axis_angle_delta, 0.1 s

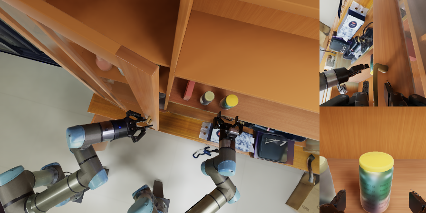R 676 -550 869, 90 -4 -43, -4 -100 0, 87. L 521 -159 1061, 40 -75 -54, 88 47 0, 24. Camera 444 -223 1919, 18 4 -98, 22 -98 0

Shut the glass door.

right position: 0.0 0.0 0.0; rotation: -0.79 0.06 0.61 0.1; gripper: 8.7
left position: 5.2 -1.8 0.0; rotation: 0.00 0.00 1.00 6.2; gripper: 2.4
